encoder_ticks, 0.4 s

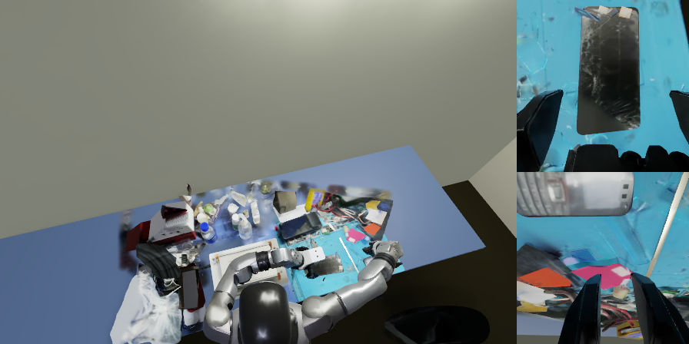R joints -72 -83 113 53 -93 -16 -55, 254 -417 71, 35 10 -93, -26 97 0, 22. L joints -79 -6 -64 21 -60 59 0, 213 -198 68, 6 -62 -78, -100 -9 0, 81. Camera -87 11 1150, 56 -2 -82, -6 -100 -2
1233,1109,3338,2647,992,1871,1417,22,1154,1984,1319,2290,1369,2723,2044,81

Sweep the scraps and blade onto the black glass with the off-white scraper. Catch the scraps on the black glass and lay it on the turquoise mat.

1233,1109,3338,2647,992,1871,1417,22,1158,1984,1326,2284,1365,2721,2059,81
